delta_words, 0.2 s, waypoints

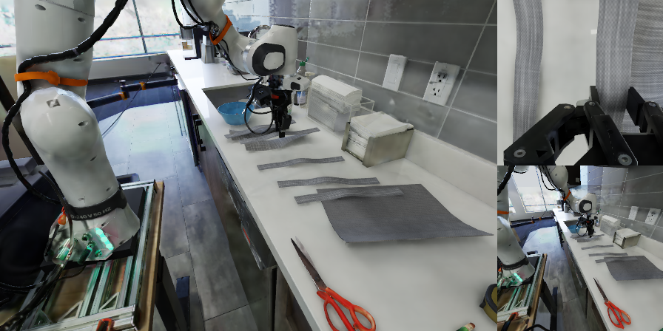R 99 396 821, 0 100 2, -25 -2 97, 33. Camera 475, -2 55 84, 100 4 0

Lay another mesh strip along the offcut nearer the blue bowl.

R left 35 up 15 away 77 tipnear 1 tipright 2 close 32
